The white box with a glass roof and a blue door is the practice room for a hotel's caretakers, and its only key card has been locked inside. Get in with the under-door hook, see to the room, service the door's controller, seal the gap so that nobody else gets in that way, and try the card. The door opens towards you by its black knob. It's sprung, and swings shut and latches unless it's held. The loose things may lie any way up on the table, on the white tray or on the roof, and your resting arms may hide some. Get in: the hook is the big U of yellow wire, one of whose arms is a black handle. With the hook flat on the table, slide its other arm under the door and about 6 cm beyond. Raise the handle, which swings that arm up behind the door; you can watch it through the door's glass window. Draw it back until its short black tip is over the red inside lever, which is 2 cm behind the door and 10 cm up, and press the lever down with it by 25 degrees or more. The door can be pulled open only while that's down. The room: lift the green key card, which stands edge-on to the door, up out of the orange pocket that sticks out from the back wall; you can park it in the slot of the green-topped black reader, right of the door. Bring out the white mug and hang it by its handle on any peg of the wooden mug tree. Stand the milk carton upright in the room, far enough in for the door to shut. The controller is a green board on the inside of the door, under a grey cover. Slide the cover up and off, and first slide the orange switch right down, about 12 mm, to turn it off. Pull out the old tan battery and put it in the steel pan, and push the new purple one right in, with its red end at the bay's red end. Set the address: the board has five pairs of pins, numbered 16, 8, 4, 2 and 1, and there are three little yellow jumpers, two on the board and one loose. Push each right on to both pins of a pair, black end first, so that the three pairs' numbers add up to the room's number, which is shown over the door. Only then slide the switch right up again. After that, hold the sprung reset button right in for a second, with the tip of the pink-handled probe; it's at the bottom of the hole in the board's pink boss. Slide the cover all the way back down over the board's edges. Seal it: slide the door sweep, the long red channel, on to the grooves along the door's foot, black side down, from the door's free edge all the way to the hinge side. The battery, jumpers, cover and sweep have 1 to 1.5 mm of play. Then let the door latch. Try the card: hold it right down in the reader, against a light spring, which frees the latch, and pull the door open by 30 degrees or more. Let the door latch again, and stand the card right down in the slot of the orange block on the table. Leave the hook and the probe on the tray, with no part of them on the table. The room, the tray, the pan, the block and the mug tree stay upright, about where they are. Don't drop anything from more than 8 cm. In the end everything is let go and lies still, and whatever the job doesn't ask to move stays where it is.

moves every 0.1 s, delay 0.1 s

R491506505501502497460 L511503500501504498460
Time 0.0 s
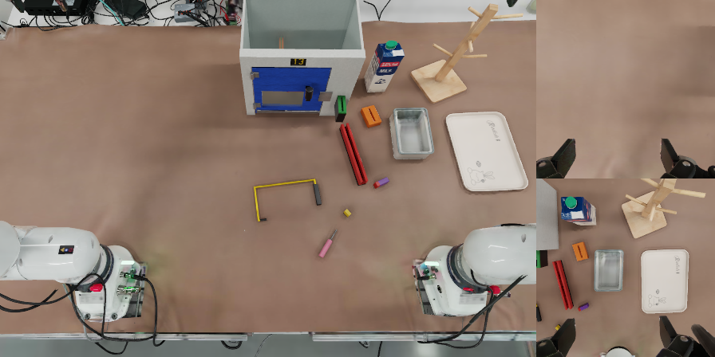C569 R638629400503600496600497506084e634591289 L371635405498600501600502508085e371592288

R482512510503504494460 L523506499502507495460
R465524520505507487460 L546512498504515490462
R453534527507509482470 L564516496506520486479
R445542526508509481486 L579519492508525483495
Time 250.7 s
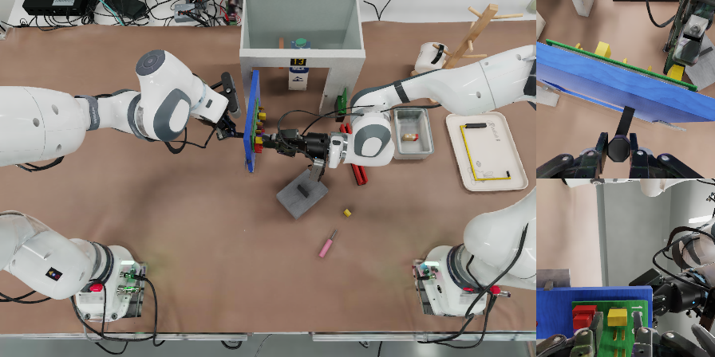C569 R493705360401500512500400498033e646630344 L470710370536593508523500403023e382592286

R502500498
R502500498
R502500498
R502500498
R502500498
R502500498
R502500498
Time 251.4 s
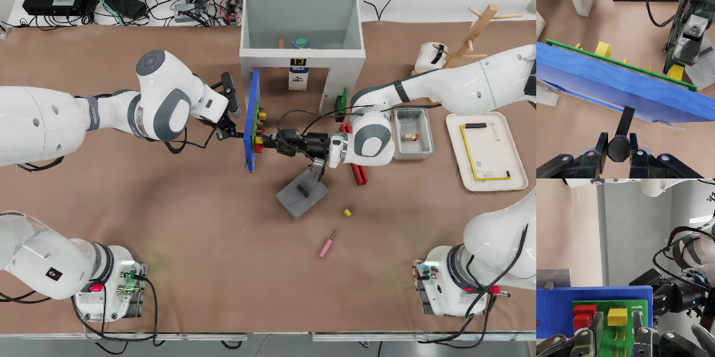C569 R493705360401500512499400499033e646629344 L470710370536593508523500403023e382592286

R502500498
R501500498
R501500498
hold
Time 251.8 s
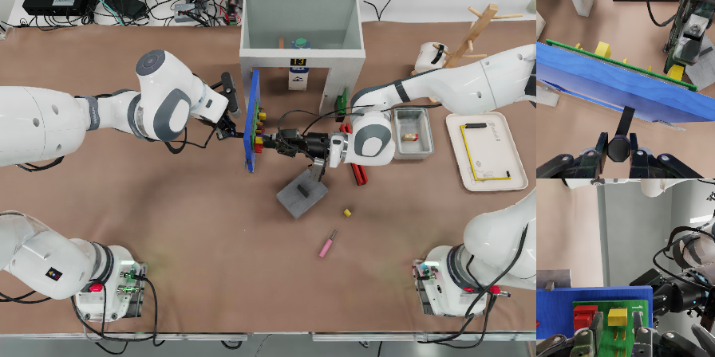C569 R493705360401501512499400499033e645629343 L470710370536593508523500403023e382592286

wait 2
R499500500501499501500
R496500501
R493500502
R490500502501498502500
R488499503
R487499504
R489498504
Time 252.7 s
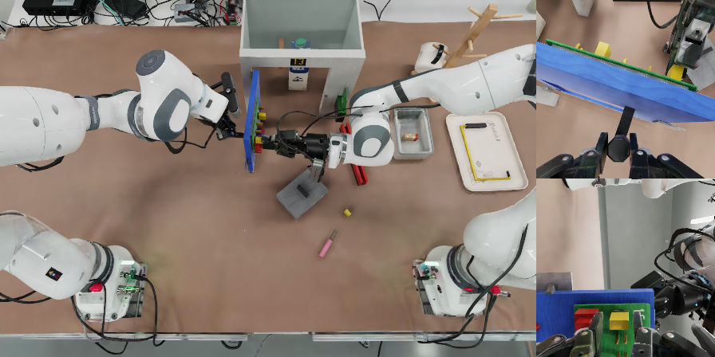C569 R492705359401501511499400499033e645629343 L470710370536593508523500403023e382592286

R491499504
R493499504
R495500505
R495500505
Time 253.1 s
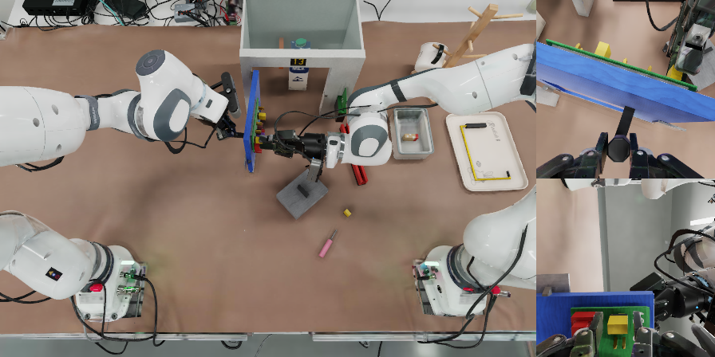C569 R491705359401501511499400499033e643629344 L470710370536593508523500403023e382592286

R495500505
R495499504
R495499504
R495499504
R495499504
R495499504
R495499503
R496500502
R497500500
hold
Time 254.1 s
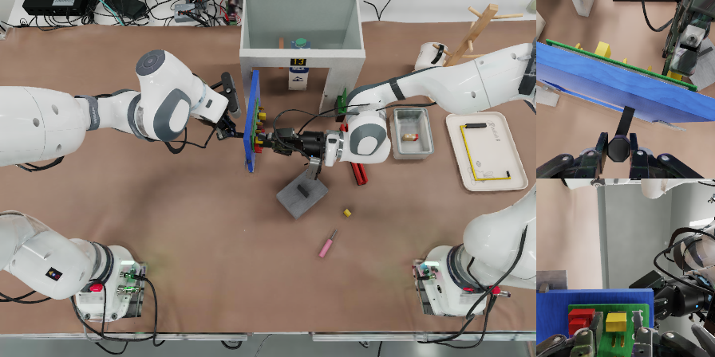C569 R490704360401500510499400498033e643629344 L470710370536593508523500403023e382592286

hold
hold
hold
R499501500499500501467
R499501501499501501467
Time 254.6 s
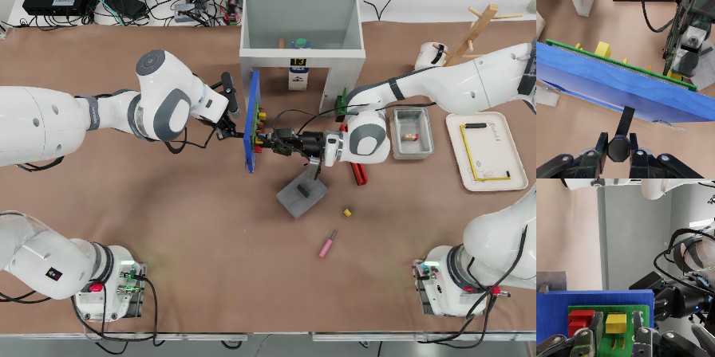C569 R490704360400500510500400498032e642629344 L470710370536593508523500403023e382592286

R500501501500501501468
R499498501500501501480
R500498501501500501480
R500498501501500501480
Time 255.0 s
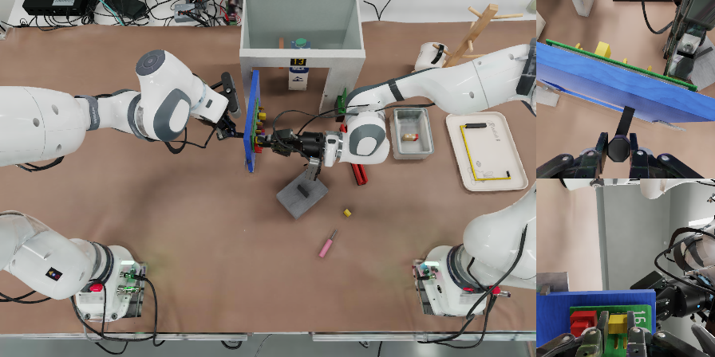C569 R489705360400500510500400499020e643630345 L470710370536593508523500403023e382592286

hold
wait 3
R504498500
R507498500
R511499500
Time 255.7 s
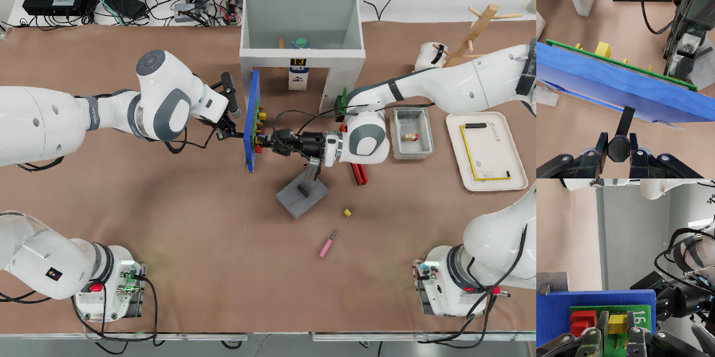C569 R489705360400500509500400499020e643631345 L470710370536593508523500403023e382592286

R514499499
R518499499
R520498498
R524498498
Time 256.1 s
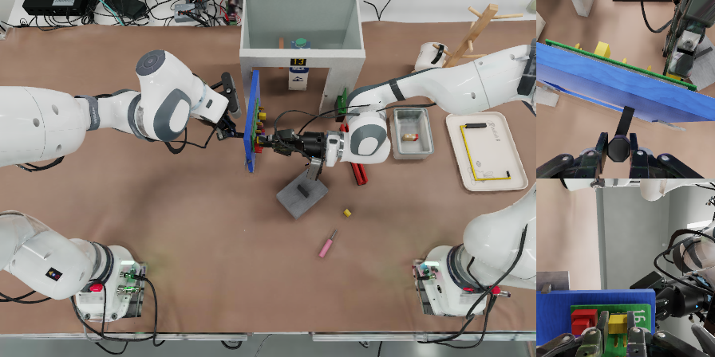C569 R491705360400499509501400498020e644631345 L470710370536593508523500403023e382592286

R526498498
R532498497
R536498497
R537498495
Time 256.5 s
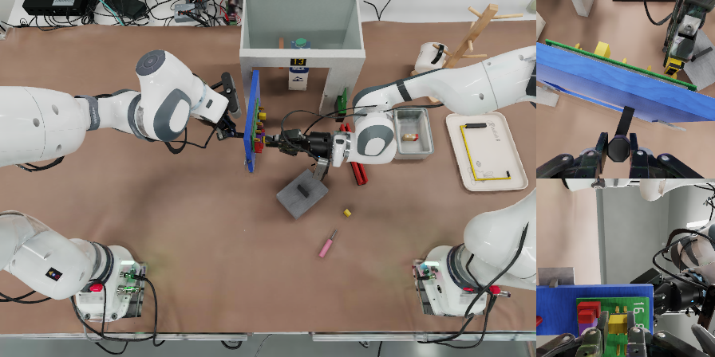C569 R497706361401499510501400498020e650630344 L470710370536593508523500403023e382592286

R537497493
R529497502
R521497511
R504497512e502497498
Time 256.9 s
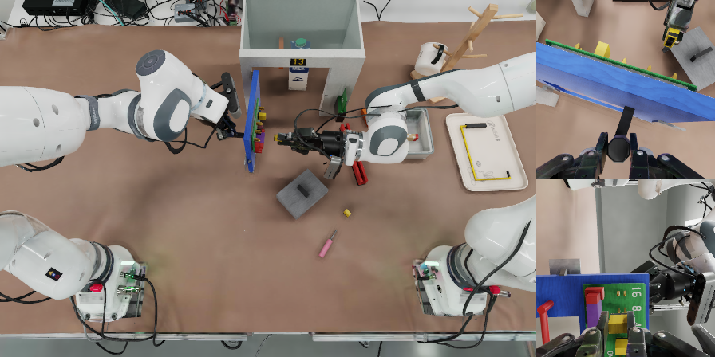C569 R505706363401498511502400498020e656630342 L470710370536593508523500403023e382592286

R489498509e491500503
R480499504
R476501501
R478503500
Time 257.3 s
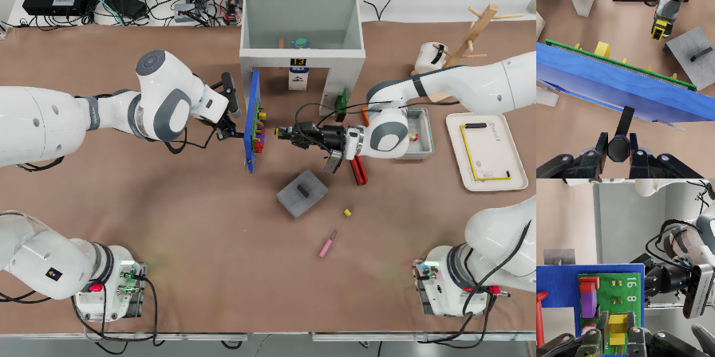C569 R503704366401497510503400497020e655630342 L470710370536593508523500403023e382592286

R482505502
R487506503498501498490
R490506504498502498490
R494506504498502498490
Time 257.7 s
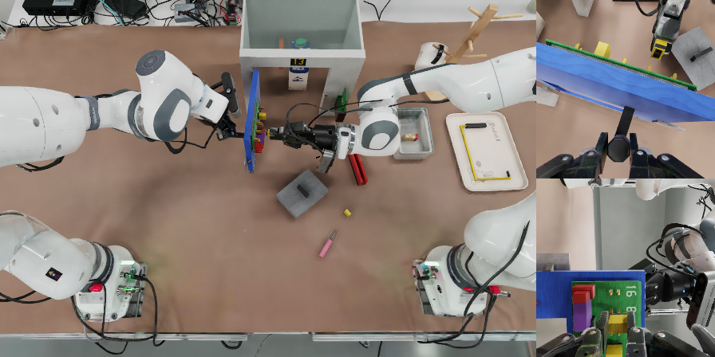C569 R498703365400496508503400496020e651631344 L470710370536593508523500403023e382592286

R497505504498502497490
R498505504498502497490
R499505503498502497490
R499504502498502497490
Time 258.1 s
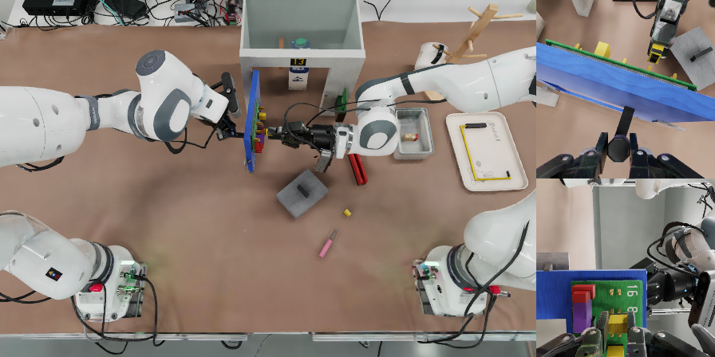C569 R497704366400496508503400497020e650632345 L470710370536593508523500403023e382592286

R499505502498502497490
R499505502498502497490
R499504502498502497490
R499504502498502497490
R499504502498502498490
R499504501498502498490
R499504501498502498490
R499504501498502497490
R499504502499502497490
R499504502499502497490
R499506502498501497490
R498508501498500496490
R498507501498500496490
R498505500498500496490
R498503500498500497490
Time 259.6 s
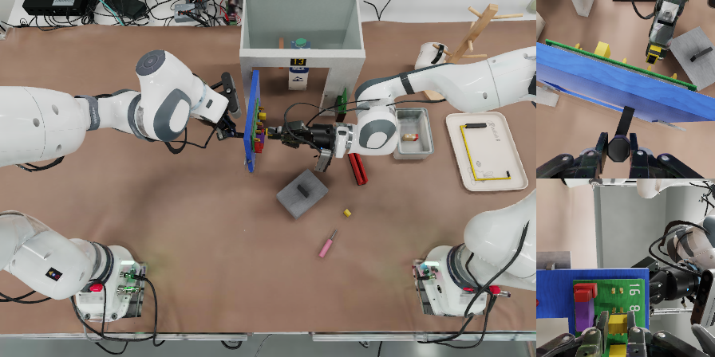C569 R497704366400497508503400497020e650633345 L470710370536593508523500403023e382592286

R499502500498500497490
R499502499499500497490
R499502499499500497490
R499502499499500497490
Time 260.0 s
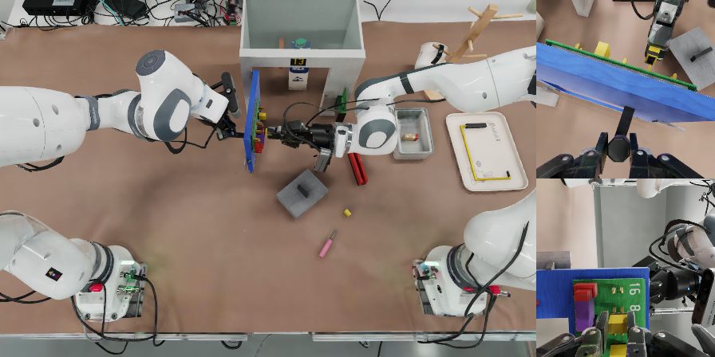C569 R497704366400498508502400498020e650633345 L470710370536593508523500403023e382592286

R499502499499500497490
R499502499499500497490
R499502499499500497490
R499502499499500497490
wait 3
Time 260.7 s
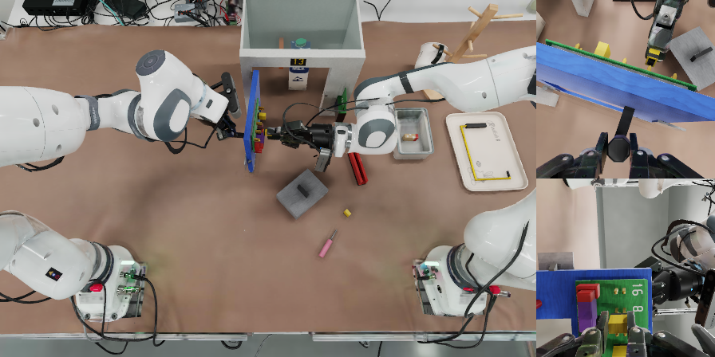C569 R496705366400499507501400499020e650632345 L470710370536593508523500403023e382592286

hold
hold
hold
hold
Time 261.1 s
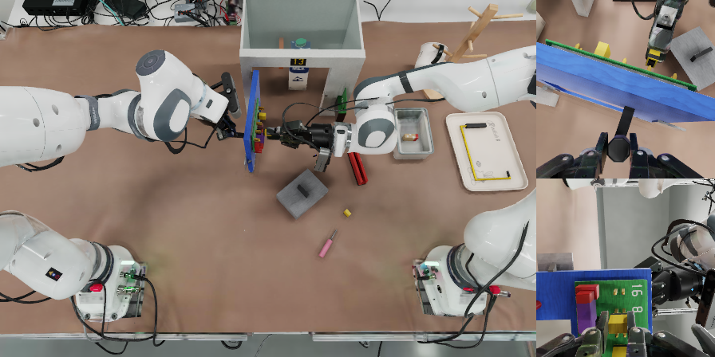C569 R496705366400500508500400500020e650632345 L470710370536593508523500403023e382592286

hold
hold
hold
hold
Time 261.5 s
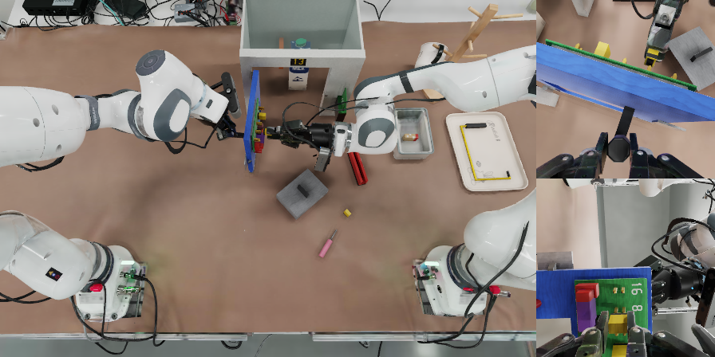C569 R496705367400500508500400499020e649632345 L470710370536593508523500403023e382592286

R500501498
R501501498
R501501498
R501501499
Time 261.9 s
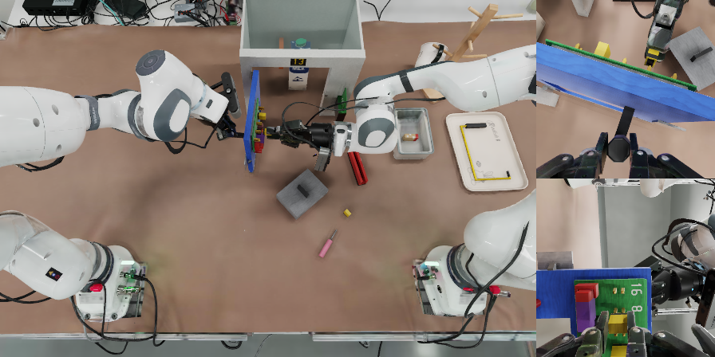C569 R496705366400500508499400499020e649631344 L470710370536593508523500403023e382592286

R501501499
hold
R500501498500501500490
R498501499
R497501498
R496501499
R496501500
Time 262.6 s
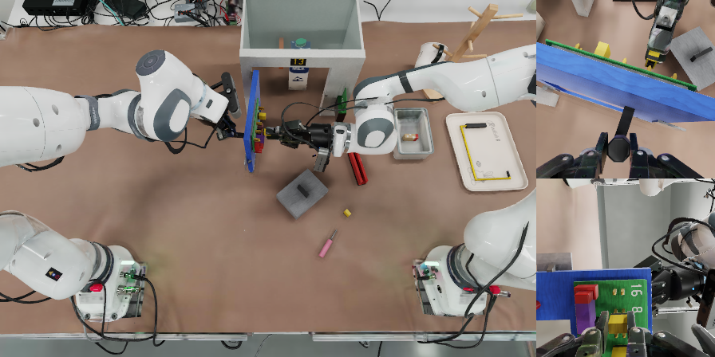C569 R495705366400501508499400500020e649631344 L470710370536593508523500403023e382592286

R497501501
R498501502
R499501503
R499501504
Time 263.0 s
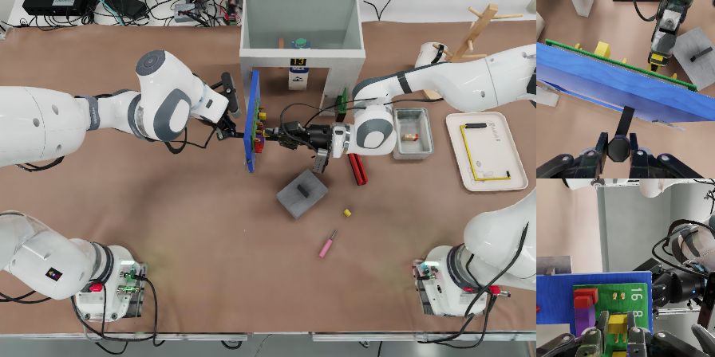C569 R495705365400501508499400500020e648631344 L470710370536593508523500403023e382592286

R499501504
R499501503
R499501503
R499501502
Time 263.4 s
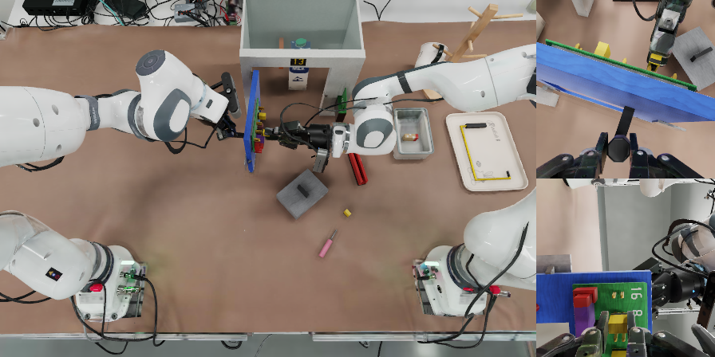C569 R495705366400501508499400499020e648631344 L470710370536593508523500403023e382592286

R499501502
R499501502
R499501502
R499501502
R499501502
R500502502
R500502502
hold
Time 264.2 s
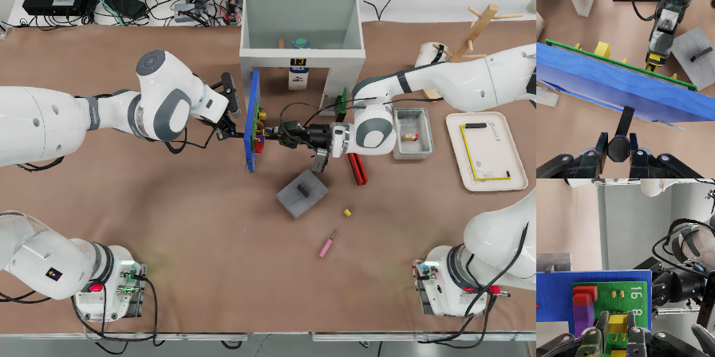C569 R495705366400501509499400499020e648631344 L470710370536593508523500403023e382592286

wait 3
R499501500
R497500500499499500490
R496500500
R495500500
R494500500
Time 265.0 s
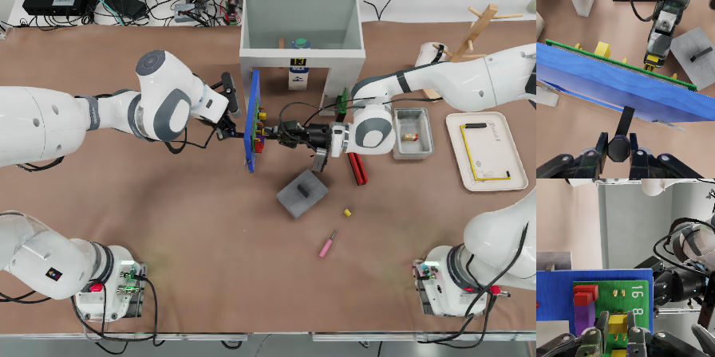C569 R494705366400501509499400498020e647631344 L470710370536593508523500403023e382592286

R493500500
R492500501
R490500501
R490500501
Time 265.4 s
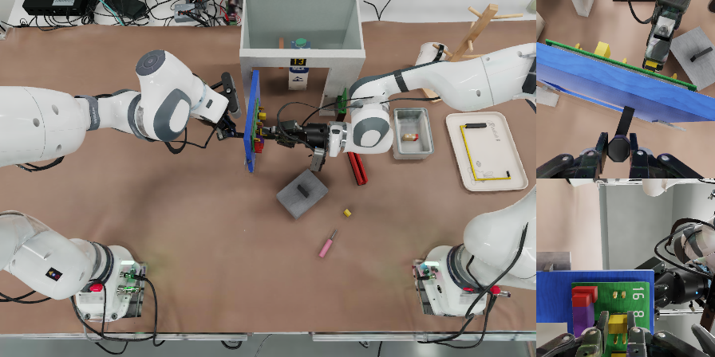C569 R492705366400501508499400498020e646631345 L470710370536593508523500403023e382592286

R489500501
R491500501
R492500501
R494500500
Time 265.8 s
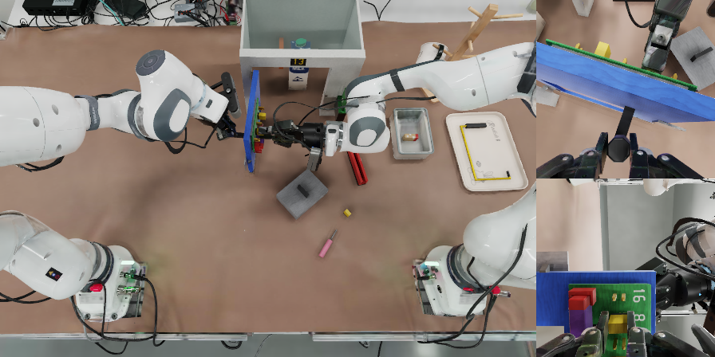C569 R490705367400502508498400497020e644631345 L470710370536593509524500403023e382592286

R495500500
R495500500
R495500500
R495500500
R495500501
R496500501
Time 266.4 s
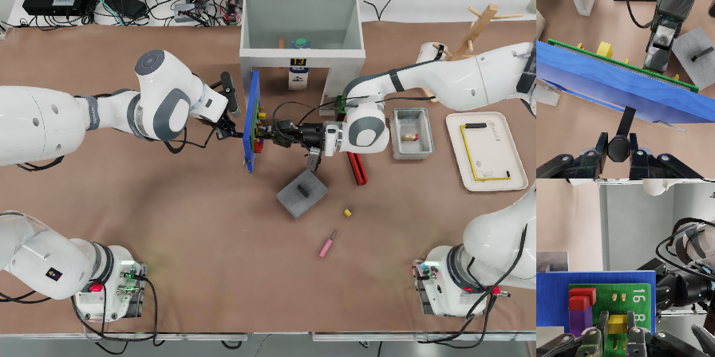C569 R490705367400502508498400498020e643631345 L470710371536593509524500403023e382592286

R496500501 L501499498
R497500501 L502499498
R497500501 L502499498
R497500501 L502499498
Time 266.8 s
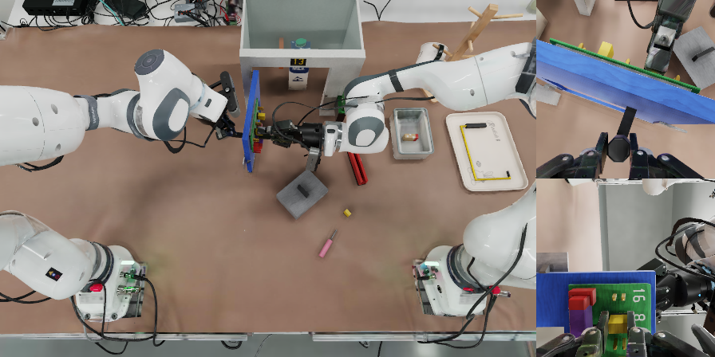C569 R489705367400501508499400498020e643632346 L470710371536593509524500403023e382592286

R497500501 L502499498
R497500501 L502499498
R497500501 L502499498
R497500501 L502499498
R497500501 L502499498
R497500501 L502499498
R497500501499500500514 L502499498
R497500501499500500509 L502499498
R497500501499500500509 L502499498
R498500500 L502499498
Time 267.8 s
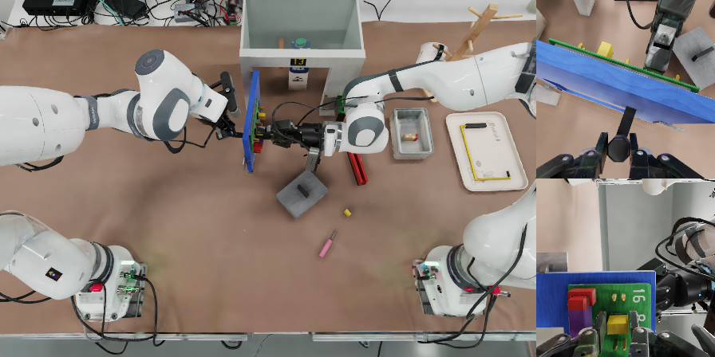C569 R489705367400501508499400498028e643632346 L470710370536593509524500403023e382592286

hold
R503501501
R505501502
R505501502
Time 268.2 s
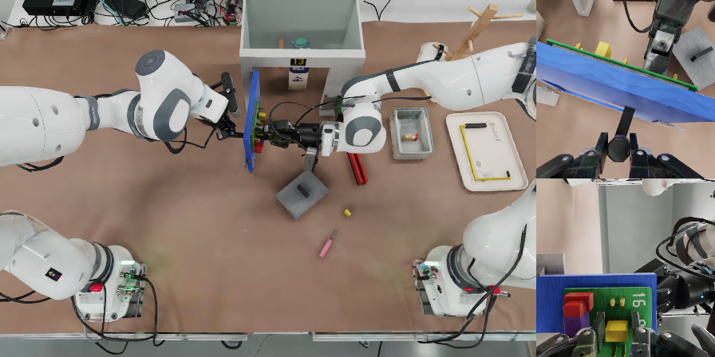C569 R488705366400502508498400499029e642633346 L470710370536593509524500403023e382592286

R505501501
R505501501
R505501501
R505501501
R512500500
R519500499
R526499498
R532499495501500501500
R539498497
R544496496
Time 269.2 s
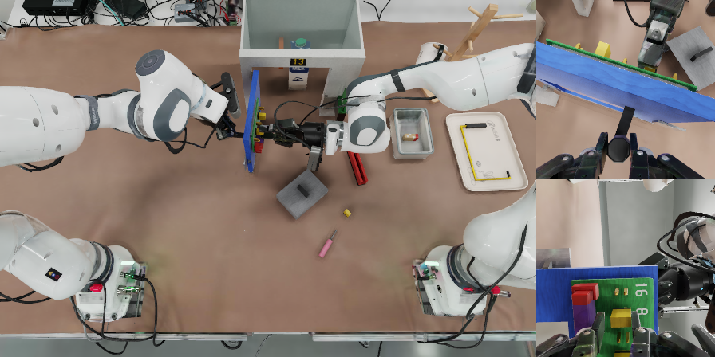C569 R492706368401502510498400500029e646633346 L470710370536593509523500403023e382592286

R541493511502499502500
R538492526502500503500
R520491526501500503500
R504492521501500503500
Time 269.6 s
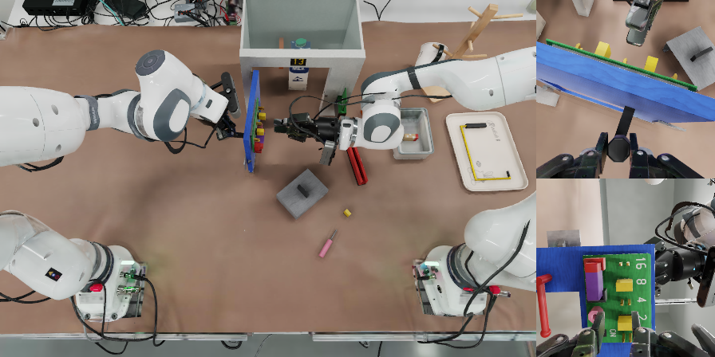C569 R504706377401502513498400500029e653632344 L470710370536593509523500403023e382592286

R488494509501498502500e492505505
R479495501502497502500e486507508
R478498498501496501500
R480501498501497501500
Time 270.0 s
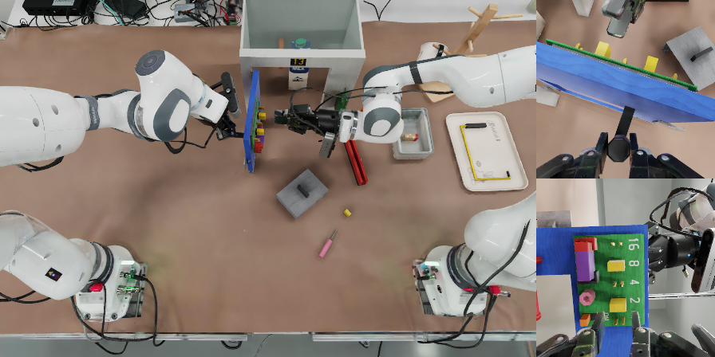C569 R501704380401500514500400499029e653633344 L470710370536593509523500403023e382592286

R486502500
R490502501
R495502501
R498501500
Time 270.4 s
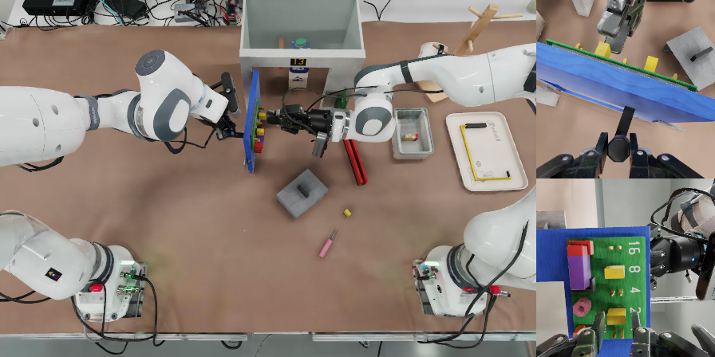C569 R495704380401500513500400499029e649635346 L470710370536593509523500403023e382592286

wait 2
R501501499
R501501499
R501501499
R501501498
R501501498
R501500498
R501500498
R501500498
R501500498
R498501499
R495502499
R492502499
R490502500500499499500
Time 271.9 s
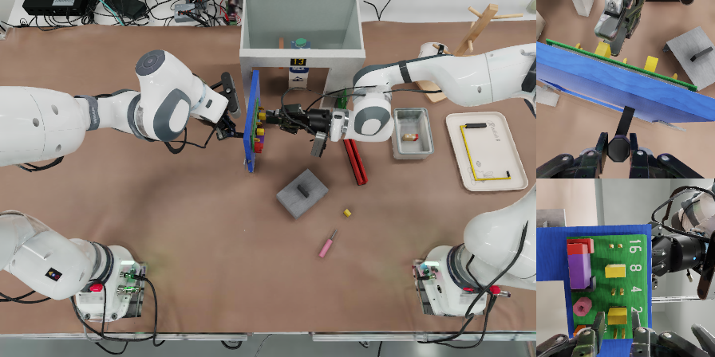C569 R495705380401500513500400499029e648635347 L470710370536593509523500403023e382592286

R489502500
R489501501
R492501501
R495501502
